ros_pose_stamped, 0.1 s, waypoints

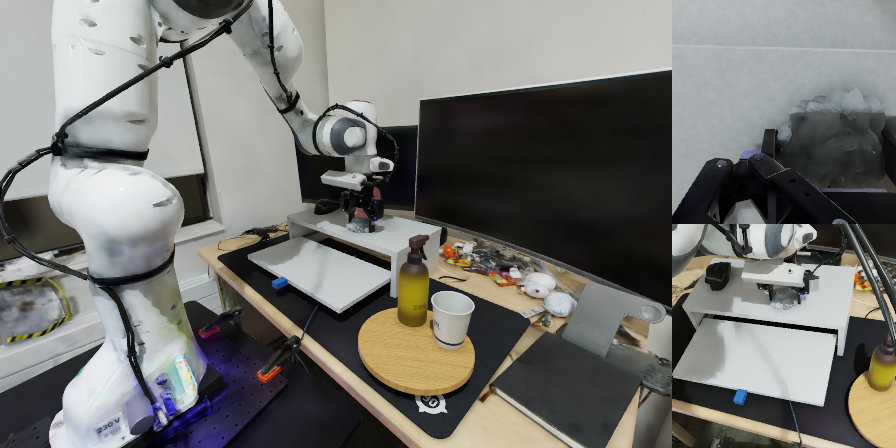R 561 -80 146, 2 3 -100, 17 99 3, 75. Camera -139 -500 449, 76 56 -33, 58 -81 -5
pose: {position: {x: 0.5615, y: -0.0801, z: 0.1463}, orientation: {x: 0.084, y: 0.996, z: 0.015, w: 0.006}}
gripper: {position: 0.0752}

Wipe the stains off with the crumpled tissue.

pose: {position: {x: 0.5459, y: -0.0769, z: 0.1315}, orientation: {x: 0.091, y: 0.996, z: 0.001, w: 0.002}}
gripper: {position: 0.0355}
